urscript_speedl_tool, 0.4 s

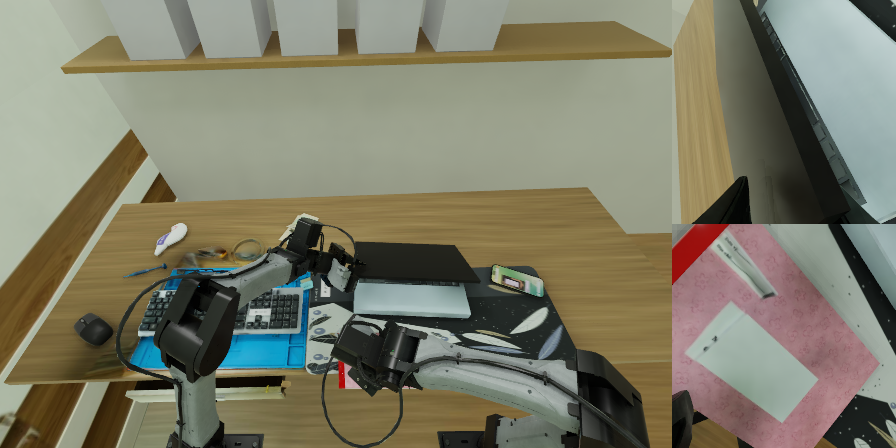R 81 709 231, 3 90 43, 66 -34 67, 98. L 44 686 441, 87 49 12, -32 73 -60, 33. Camera 806, -2 75 66, 100 2 0

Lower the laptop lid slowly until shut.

speedl(in_tool([-0.028, -0.040, -0.026, -0.35, 0.20, -0.59]), a=5) # right
rq_move(0) # right
speedl(in_tool([-0.001, 0.073, 0.030, -0.04, -0.31, 0.30]), a=5) # left
rq_move(170) # left
